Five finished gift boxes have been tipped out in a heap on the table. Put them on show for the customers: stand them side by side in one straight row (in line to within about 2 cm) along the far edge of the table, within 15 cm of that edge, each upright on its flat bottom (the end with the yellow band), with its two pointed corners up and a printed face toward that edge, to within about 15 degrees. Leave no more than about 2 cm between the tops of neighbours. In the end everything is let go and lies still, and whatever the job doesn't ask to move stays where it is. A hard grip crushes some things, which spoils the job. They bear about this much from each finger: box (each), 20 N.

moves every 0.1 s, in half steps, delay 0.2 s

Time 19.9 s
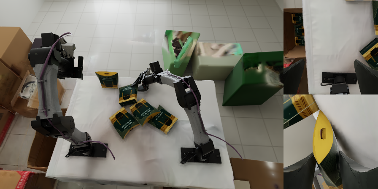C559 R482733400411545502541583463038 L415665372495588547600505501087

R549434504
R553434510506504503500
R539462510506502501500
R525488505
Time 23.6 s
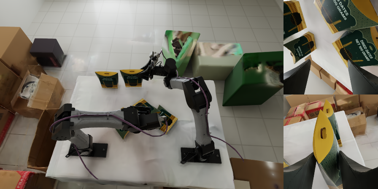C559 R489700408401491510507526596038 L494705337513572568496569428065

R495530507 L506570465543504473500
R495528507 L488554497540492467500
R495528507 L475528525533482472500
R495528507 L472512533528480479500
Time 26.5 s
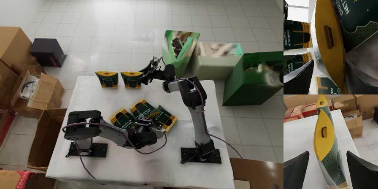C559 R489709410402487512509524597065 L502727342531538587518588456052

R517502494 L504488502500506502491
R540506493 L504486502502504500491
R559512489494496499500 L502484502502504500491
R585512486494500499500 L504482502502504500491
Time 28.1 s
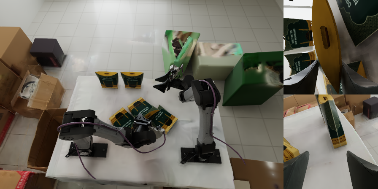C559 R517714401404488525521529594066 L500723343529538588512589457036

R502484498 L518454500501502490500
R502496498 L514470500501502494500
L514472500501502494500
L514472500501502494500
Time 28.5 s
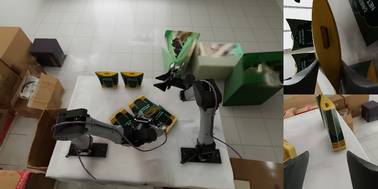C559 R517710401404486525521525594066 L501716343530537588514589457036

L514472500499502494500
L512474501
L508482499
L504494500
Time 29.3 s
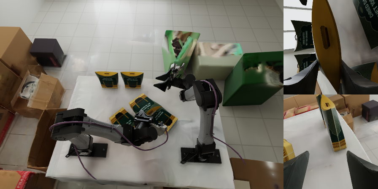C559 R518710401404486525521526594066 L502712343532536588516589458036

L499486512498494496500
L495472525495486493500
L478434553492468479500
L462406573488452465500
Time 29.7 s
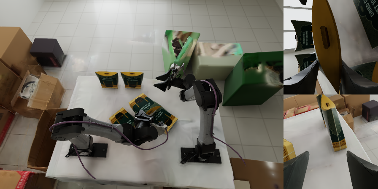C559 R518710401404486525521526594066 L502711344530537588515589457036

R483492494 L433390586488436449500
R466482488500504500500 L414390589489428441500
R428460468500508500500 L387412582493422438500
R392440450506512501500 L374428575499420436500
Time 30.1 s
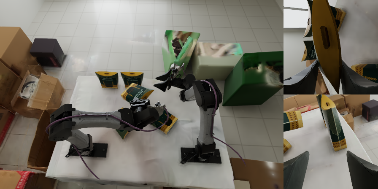C559 R518710400404487525521528594066 L492695357509541591534585459036

R367434427512516497500 L366454562503416435500
R368440421511522493500 L363470554507414435500
R379462411512528482500 L369490547513412436500
R388476406515532476500 L374504543517412438500
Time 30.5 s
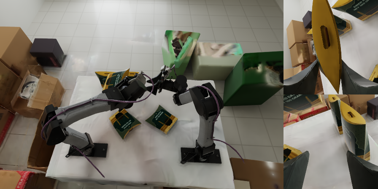C559 R500703388404490526522531593066 L468682371478544587569570482036

R408498398522534465500 L386518543523410441500
R421514394527536459500 L394528544526410443500
R447532393538534447500 L406540555530410448500
R466542395545532438500 L413554562531408452500
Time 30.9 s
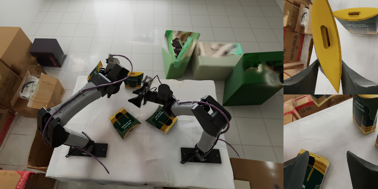C559 R479701365405504531531525592066 L444681379450548572584548526036

R489546405556528431500 L420564574533408456500
R502540413566524428500 L423568585538406459500
R510526430576518429500 L427578597542408465500
R509508443583512432500 L430588607545408471500
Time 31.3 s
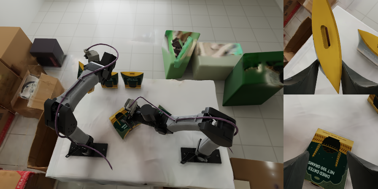C559 R472711340413531538539496592066 L426687390431553549567524570036

R507500457585508436500 L444592593540422479500
R508514461585504432500 L459590579539434485500
R510526469586502430500 L481566548529456493500
R509528471586498430500 L493546527520472498500
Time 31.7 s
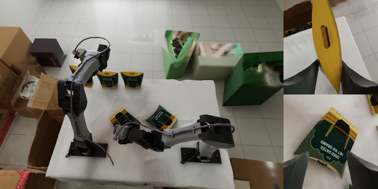C559 R473717325426544552528450582066 L414701406422558524531503595036

R509530477583496432500 L497526512512484501500
R510530479579494432500 L497516506506490503500
R507520487564496446500 L496516502503494506500
R503510490552496460500 L496518502499496506500
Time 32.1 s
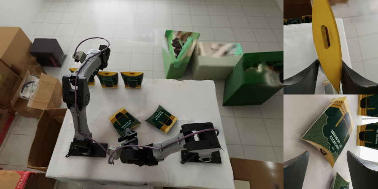C559 R475726319439545566500417556066 L413706410421559519518492598036

R497498492533498476500 L496518500499498506500
R491492493521500488500 L496518500497498506500
R489492491513500494500 L496516498497498506500
R489496489509500495500 L498514498
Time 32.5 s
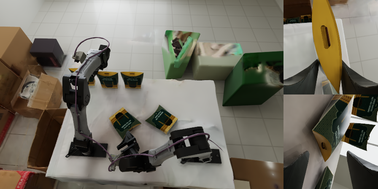C559 R477729318446541573481409537066 L413706410421558519516491598036

R489498489509500495500 L500508498
R488500487508498497500 L500504496
R493502491506498497500 L500504496
R496502496 L499506494
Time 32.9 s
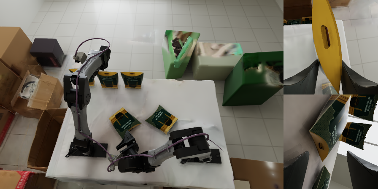C559 R477728318447539575480408534066 L412708410420557517515492598036

R496498498 L500506496
R496498498
hold
hold
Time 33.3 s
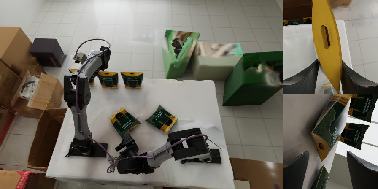C559 R476729317447538575479408532066 L412708410419556517515493599036

hold
hold
R493512505 L508502501
R487520510500502500500 L514504500
R480532520 L516510500
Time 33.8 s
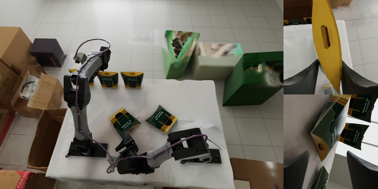C559 R476728317446538575480407532066 L412708410419556517515493599036

R480536533500504496500 L518516502
R479526541 L514518502
R479518547 L510520499
R481518548497502494500 L508514499498500500528
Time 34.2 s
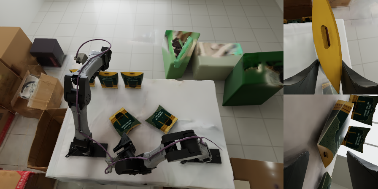C559 R472732317446537576480407531065 L413709410419557517515492598036

R481520546497500492500 L508512499498500500528
R483520542497498492500 L512512499498500500517
R486520538495496495500 L514510498
R493518527497496494495 L526502501
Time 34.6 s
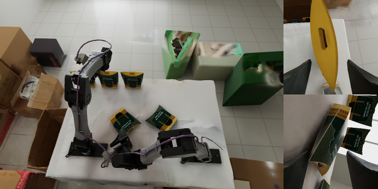C559 R468732324448535578482407531065 L413710410419556517515491599063

R498516520497496494495 L539494504
R502512514502498496491 L561478509
R502506514502498500491 L576462513505502495500
R506504513504500500491 L566442514508498485500
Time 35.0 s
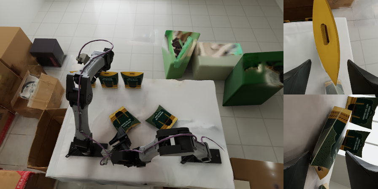C559 R466732327447535577482406530060 L416709409418555515515496599063

R510504515506500497491 L550430512509494477500
R516506514505500495491 L508422499505492455500
R520508514507502493491 L474424487497494438500
R524512515507504491491 L446442452479504424500
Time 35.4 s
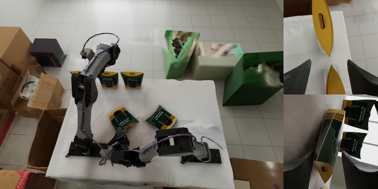C559 R464730326444531577487405529046 L424699409421559515515496599063

R524514515505504491491 L437446425472514415500
R526516515505504491491 L463476390465528405500
R524516515503502492491 L489506370462538400500
R524514515503502490491 L517542367470544395500
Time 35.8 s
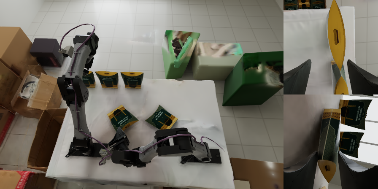C559 R464729327444528578488404526033 L410692402444583503508502600063

R524512513501502490491 L532556377484544393500
R522506514501502492495 L541554403512544396500
R522502514501502492495 L542544425539542399500
R522480514501504492495 L542520445562540412500
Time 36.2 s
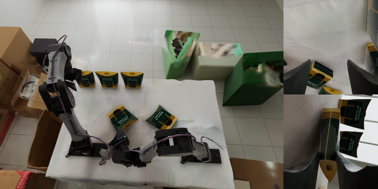C559 R464729327444528578487404525028 L404700382484598489520515597063

R520458514501504492506 L541502457576538423500
R518440514 L540480477572532443500
R512426513 L535468492564526458500
R505436511497502508500 L529466507547518474500
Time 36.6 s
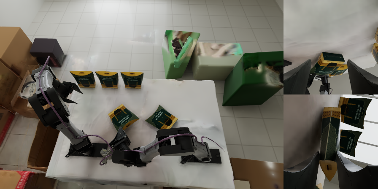C559 R466728327446531579481405524029 L405712367530595509532481593063

R503450512497502510500 L521468510534512484500
R501468512497502508500 L516470512525508489500
R503474512499502506500 L511474511519504492500
R503474510499502506500 L509476511515502494500
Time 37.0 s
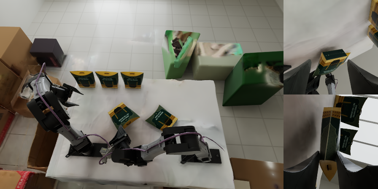C559 R466723327446531579481405524029 L407711366542588522535462585063

R503474512499502506500 L509478509513502494500
R501476508499502506500 L507480507512502497500
R503486508 L503488506508500497500
R503496506 L500494504
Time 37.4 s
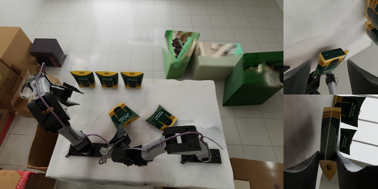C559 R466721327446530579483405524029 L408710366544586526535457583063

hold
hold
hold
hold
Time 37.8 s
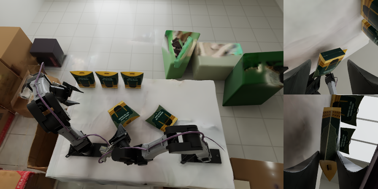C559 R466719328446529579484404524029 L409708367545585528535454582063

R516496514500508498500 L520504500502504504500
R531490527500516496500 L540508499505508505500
R567472557500534498500 L588518494509516507500
R596454579502550502500 L628530491511522509500
R614436601502566516500 L657542482513526507500
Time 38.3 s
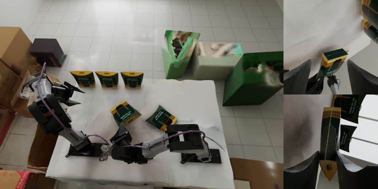C559 R469720330449532580480405525029 L410709367544585530537452579063

R620426611499572530500 L665550479513524507500
R612428614498574553500 L664556473512520499500
R604432613496574569500 L662558471509518495500
R591448606493572581500 L659554461507516487500
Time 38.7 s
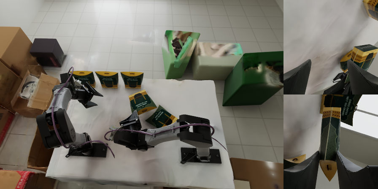C559 R490711349481535592486407533029 L438715367545581537558442557063

R580460601494568589500 L656548456504516483500
R563474591495564595500 L647540447501514478500
R554482584493560595500 L640534441499514476500
R541490578493558597500 L629532433493514475500
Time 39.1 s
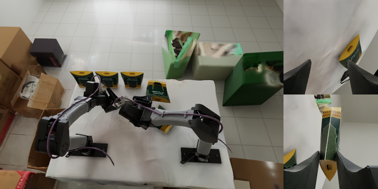C559 R507702368504536593526410534029 L464722364557572540563431536063

R535494572493558599500 L620534426487516475500
R526496567493558599500 L604534424483516476500
R520502564493558597500 L590532421483516478500
R511506561493560595500 L561530437482510486500
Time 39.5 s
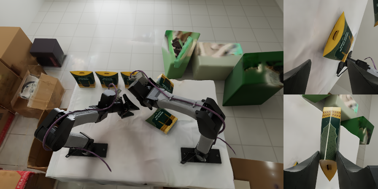C559 R522698384520547586576437517029 L491723353577554534552416517063

R507516560491560594500 L541528451481506494500
R501528558488562590500 L519524476486500500500
R498536555482564587500 L507520487488496503500
R494538549480566585500 L499520494491494505500
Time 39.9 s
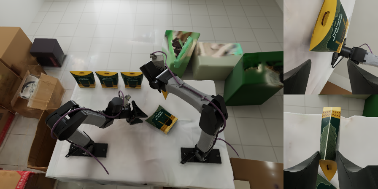C559 R531693394522559578597480487029 L502725343586546524543411514063

R489536548480568585500 L500518496493496505500
R487536542477570581500 L502518496495496505500
R484538538473572580500 L502518496495496505500
R484542532468576574500 L500514498495496505500
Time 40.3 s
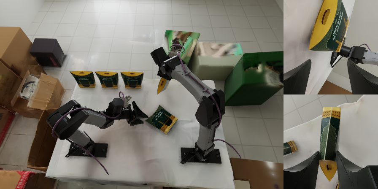C559 R536695401521574563587516453028 L503725342586546523543411516063

R483542530466578572500 L498508502
R479548525461580567500 L500504500
R476550519457580563500 L500504500
R475554513452580556500 L500504498
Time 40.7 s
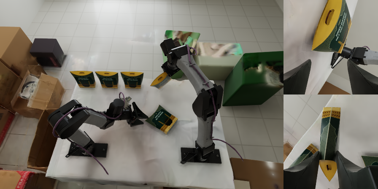C559 R539698403514589543552531420028 L503727342585548523544412519063

R477556511450580552500
R475556511457570543500
R473558511464560534500
R470554505473538523500
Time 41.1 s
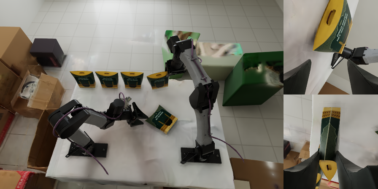C559 R540702403503598521512520403028 L503727342584548524545413519063

R472550503482522514500
R480544502487512508500
R488544499486506504500
R490544497488502501500
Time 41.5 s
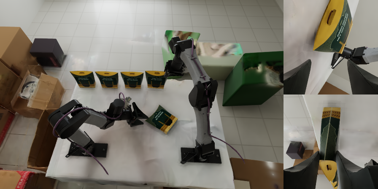C559 R537705403493599510485509401028 L503727342584548523545413519063

R490544497488500499500
R492544497488500499500
R492542497488498499500
R494538497490498499500
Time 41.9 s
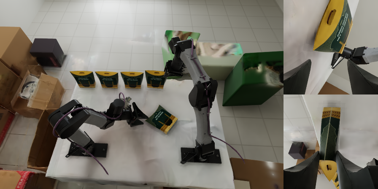C559 R537706403493599510483508402028 L503727342584548523545413519063

R494530499492498499500
R498514498
R498504500
hold
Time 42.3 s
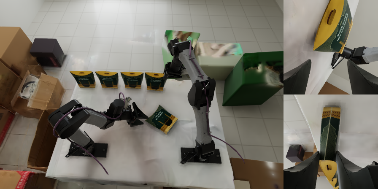C559 R536711403493600505483503402028 L503727342584548523545413519063

hold
R503500506502498502500 L508510503
R503500512504494502500 L517518506502502500500
R501506512504492502500 L527526511
R504510514504490504500 L536522518504502498500
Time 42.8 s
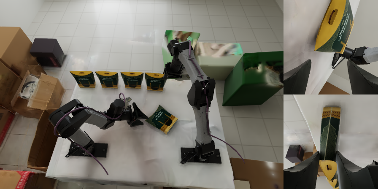C559 R536711403493600505483503401028 L503729342584549523545413520063

R503510512504492502500 L545508525504500496500
R507512505502494500500 L545504523
R506512501500494500528 L543506521
R506512499498496498528 L541506521
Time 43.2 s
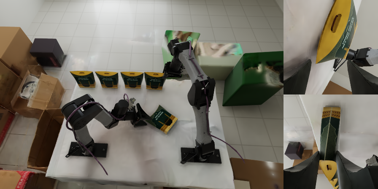C559 R535712405490599507486506401028 L509732343586548520545412518063

R508504499500496498517 L535508520
R508500501 L528508519
R510486501 L518506516502494500495
R512472501504498500500 L510502515502494498495
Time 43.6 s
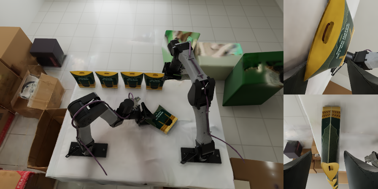C559 R535712405490599507487505401056 L515732344586547519544412517062

R529450509508504501500 L506498513504496496491
R550436510510508503500 L503492512505496491491
R594436513512520503500 L503486512505496489491
R630442511512530501500 L499486508503496490491
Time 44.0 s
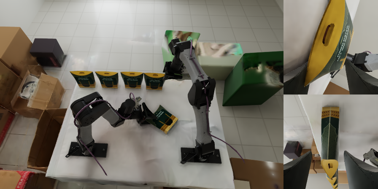C559 R537710405490599506486505401056 L517732345587545520543411517053

R662448491510540499509 L496490504501496490491
R675448480512546499509 L495492505501496490491
R669460460510546497505 L495496505499496494491
R657470450510546497500 L495498505498496496491
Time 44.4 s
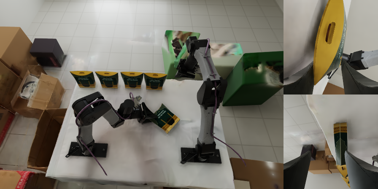C559 R559707406490599509468505406061 L518730346589539522536408514040

R615478452508536497500 L495496505500496496491
R582478458506528497500 L495496507500498496492
R542478477505516495500 L495494507500498496495
R517478488505508495500 L497492506500498496495
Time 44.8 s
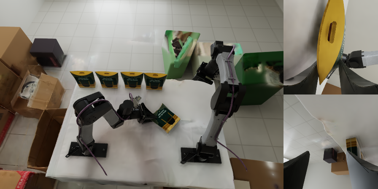C559 R584705399493599512446507416064 L517729346590537523534407514032

R507478493507504495500 L496486504500498496506
R505476493507502495500 L496482504
R505474493507502495500 L496460504
R505474495507502495500 L499438506
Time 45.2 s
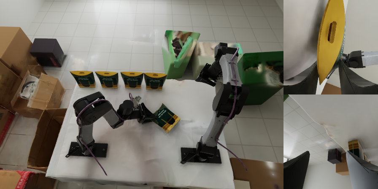C559 R587706398493599512442506419064 L517729346590537523534407515032

R504478496505502495500 L501418508505498493500
R504488498 L503412510507498491500
L506428513507498489500
L508444517509498489500
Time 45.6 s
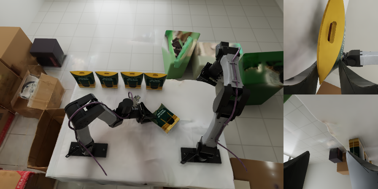C559 R587703397495599515442510419064 L516725344589541522538409518032

L508464517507498491500
L508470515505498491500
L508468515505498491500
L508468515505498491500
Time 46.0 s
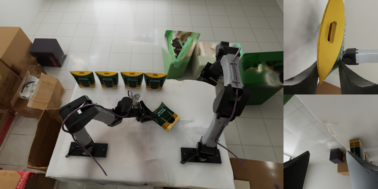C559 R588702397496599515442510419064 L516721344589540522536408517032

L507470511505498493500
L503478510503500494500
L501486508
L498496504
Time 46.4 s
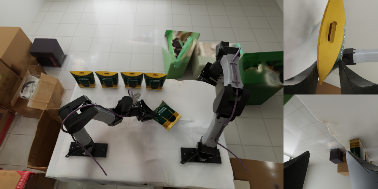C559 R588702397496599515442510419064 L517718345590537523534407515032

hold
hold
hold
hold
